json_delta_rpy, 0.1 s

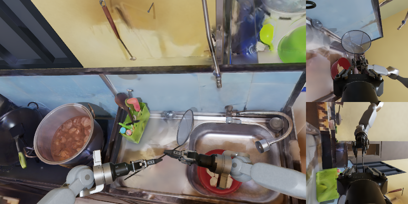R 451 27 301, 38 88 28, -10 -26 96, 25. L 428 63 309, 10 -94 -34, -33 -35 88, 26. Camera 148 -70 1158, 54 10 -84, -18 -95 -24

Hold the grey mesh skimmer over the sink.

{"right": {"grip": 0.00}, "left": {"grip": 0.00}}
